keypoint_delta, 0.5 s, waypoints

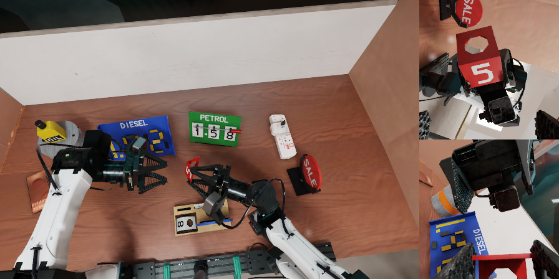R -55 591 181, -95 -13 28, 25 -86 44, 43. L -138 576 187, 98 22 4, 20 -95 23, 76. Camera 878, -2 89 45, 100 2 0

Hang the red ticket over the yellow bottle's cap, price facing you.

R487503507499484481489493451 L500500500499504499501496501
